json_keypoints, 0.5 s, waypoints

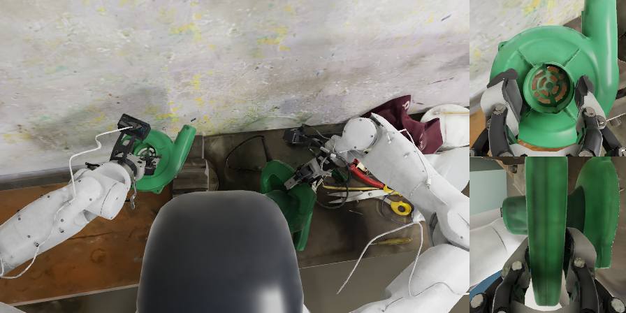R 387 -197 191, -24 69 -68, 35 -59 -73, 32. L 466 185 287, 66 -22 -72, -42 -90 -11, 63. Camera 56 -31 1208, 39 -2 -92, -6 -100 -1
{"right": {"points": [416.4, -279.8, 272.7, 377.9, -181.3, 210.2, 396.1, -212.2, 172.1]}, "left": {"points": [387.2, 211.5, 373.1, 448.9, 147.9, 282.1, 483.6, 222.9, 291.2]}}

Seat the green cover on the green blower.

{"right": {"points": [407.1, -302.6, 234.7, 383.5, -197.7, 180.5, 387.5, -207.8, 163.1]}, "left": {"points": [387.1, 211.3, 373.0, 457.4, 166.3, 284.2, 475.0, 204.5, 288.8]}}
